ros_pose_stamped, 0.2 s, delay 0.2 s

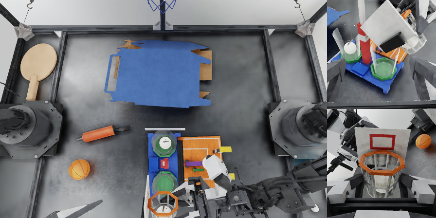R -232 2 189, -17 98 -13, 65 2 -76, 56. L -241 123 234, 52 -80 -31, -84 -54 1, 80. Camera -127 0 688, 29 1 -96, 0 -100 -1
right_pose: {position: {x: -0.2315, y: 0.0023, z: 0.1890}, orientation: {x: -0.680, y: -0.318, z: -0.172, w: 0.638}}
right_gripper: {position: 0.0562}
left_pose: {position: {x: -0.2411, y: 0.1229, z: 0.2340}, orientation: {x: 0.713, y: -0.385, z: 0.514, w: 0.281}}
left_gripper: {position: 0.0798}

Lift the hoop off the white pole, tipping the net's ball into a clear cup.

right_pose: {position: {x: -0.2321, y: 0.0008, z: 0.1878}, orientation: {x: -0.680, y: -0.317, z: -0.169, w: 0.639}}
right_gripper: {position: 0.0424}
left_pose: {position: {x: -0.2410, y: 0.1228, z: 0.2340}, orientation: {x: 0.713, y: -0.386, z: 0.514, w: 0.280}}
left_gripper: {position: 0.0808}
